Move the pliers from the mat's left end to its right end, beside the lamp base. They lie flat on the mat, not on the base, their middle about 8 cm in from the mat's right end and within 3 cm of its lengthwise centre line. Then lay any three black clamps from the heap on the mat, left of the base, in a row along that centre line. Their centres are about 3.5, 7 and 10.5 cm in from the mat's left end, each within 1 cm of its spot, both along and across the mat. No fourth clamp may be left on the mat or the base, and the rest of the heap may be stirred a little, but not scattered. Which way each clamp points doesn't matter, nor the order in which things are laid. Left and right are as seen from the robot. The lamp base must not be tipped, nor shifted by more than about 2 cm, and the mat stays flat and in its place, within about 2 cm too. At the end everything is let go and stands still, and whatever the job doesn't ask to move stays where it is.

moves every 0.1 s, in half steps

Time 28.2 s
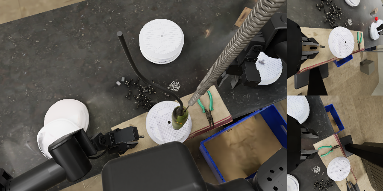C574 R577714321488592463401490509045e621644282 L492735272557581513522500403020e397676216

hold
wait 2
L500480500
L500460500
L495432540
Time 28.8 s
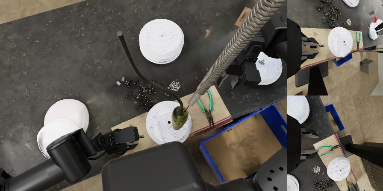C574 R577714321488592463401490509045e621644282 L492732271557581512522499403020e397676216

L488420573
L490442565
L495476532
L499496504
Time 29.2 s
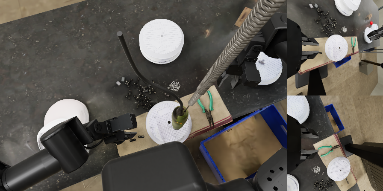C574 R577714321488592463401490509045e621644282 L491722280557581513522500403020e398674223

hold
L499498504
L499498504
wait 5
L500500508500502498500e500498502
L502504529499504496500e504500511
L502508556499504494500e511502523
